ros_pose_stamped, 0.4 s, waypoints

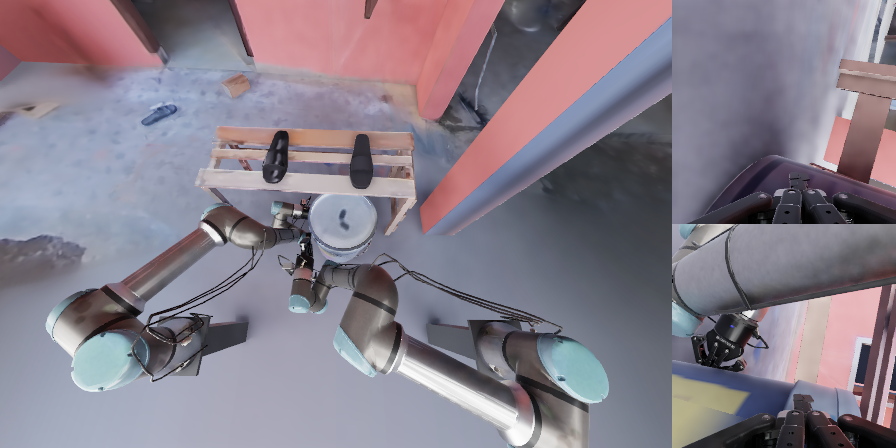R 416 135 281, 98 -3 -22, 22 15 96, 1. L 613 60 46, 1 -91 -42, 28 -41 87, 0. Camera 104 4 1178, 38 1 -92, 1 -100 -1
right_pose: {position: {x: 0.4163, y: 0.1347, z: 0.2815}, orientation: {x: 0.515, y: 0.585, z: 0.397, w: 0.484}}
right_gripper: {position: 0.0007}
left_pose: {position: {x: 0.6128, y: 0.0600, z: 0.0464}, orientation: {x: 0.835, y: 0.121, z: -0.070, w: 0.532}}
left_gripper: {position: 0.0000}

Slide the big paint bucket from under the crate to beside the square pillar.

right_pose: {position: {x: 0.4214, y: 0.1220, z: 0.2967}, orientation: {x: 0.518, y: 0.580, z: 0.399, w: 0.486}}
right_gripper: {position: 0.0000}
left_pose: {position: {x: 0.6042, y: 0.0559, z: 0.0510}, orientation: {x: 0.834, y: 0.114, z: -0.077, w: 0.534}}
left_gripper: {position: 0.0001}
